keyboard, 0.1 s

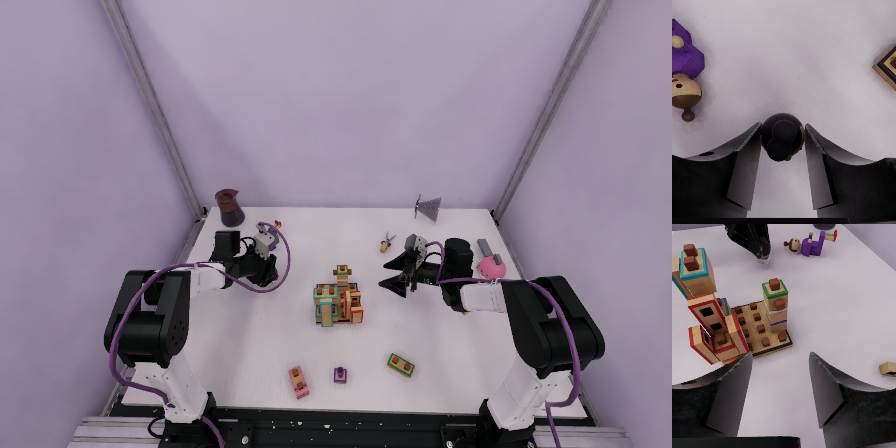R 132 696 491, -94 13 32, 32 -1 95, 57. L -204 767 552, 55 58 60, 74 -1 -67, 41. Camera 825, 0 71 70, 100 1 0

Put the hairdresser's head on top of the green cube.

L> d17 r9 s2 i1 q2 x41
